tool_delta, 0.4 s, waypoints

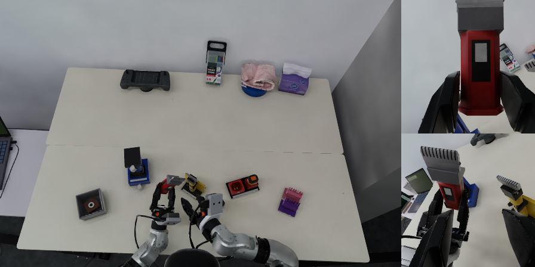R -17 906 257, -54 30 78, 78 54 33, 49. L -96 924 300, 17 -40 90, 84 53 8, 36. Camera 1099, 1 88 47, 100 -1 0

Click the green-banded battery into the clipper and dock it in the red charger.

R496470540506498512501 L493503489516504529464
